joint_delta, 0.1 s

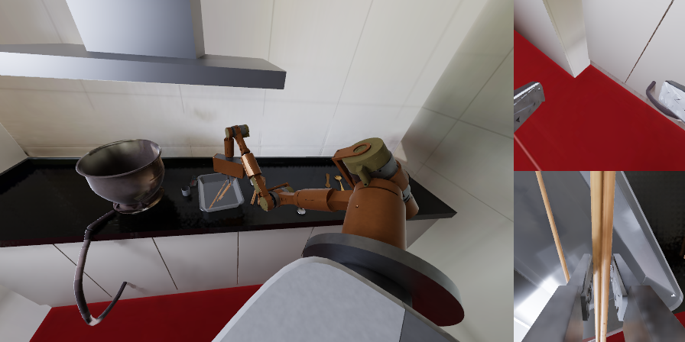R joints 144 -78 -61 -73 -4 123 50, 654 -484 80, 0 0 -100, -91 -42 0, 11. L joints 71 99 -94 -83 10 44 -17, 668 448 -89, 76 -2 -65, 1 -100 3, 84. Base. Head -47 38. Camera 101 -41 681, 52 -61 -59, -72 -69 7

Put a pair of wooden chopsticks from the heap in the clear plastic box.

R537486481555491473497497 B500500500 E500500
